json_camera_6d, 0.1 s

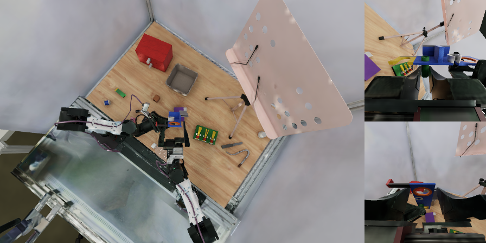R -34 10 749, 6 -96 -28, 100 4 7, 76. L -52 1 865, 90 -44 -8, 5 28 -96, 19. Camera 1087, 1 -15 -99
{"right": {"position": [-0.034, 0.010, 0.749], "rotation": [0.060, 0.286, -0.956, 0.997, 0.037, 0.073], "gripper": 0.076}, "left": {"position": [-0.052, 0.001, 0.865], "rotation": [-0.442, -0.853, -0.277, 0.050, 0.285, -0.957], "gripper": 0.019}}

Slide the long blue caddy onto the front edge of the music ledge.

{"right": {"position": [-0.034, 0.012, 0.751], "rotation": [0.059, 0.283, -0.957, 0.997, 0.037, 0.072], "gripper": 0.076}, "left": {"position": [-0.053, 0.001, 0.866], "rotation": [-0.440, -0.854, -0.277, 0.049, 0.285, -0.957], "gripper": 0.000}}
